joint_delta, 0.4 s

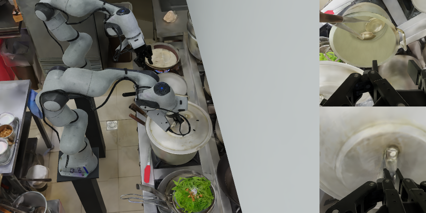R joints -11 -17 5 -129 15 124 -49, 519 -312 520, 25 15 -96, -57 82 -2, 11. L joints -26 -30 -6 -134 -5 127 4, 410 27 586, 32 -23 -92, 58 81 -1, 50. Camera 321 -1318 1968, 7 61 -79, 99 -11 0

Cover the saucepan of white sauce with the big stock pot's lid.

R581525541549543465430489 L426512682552422451859501
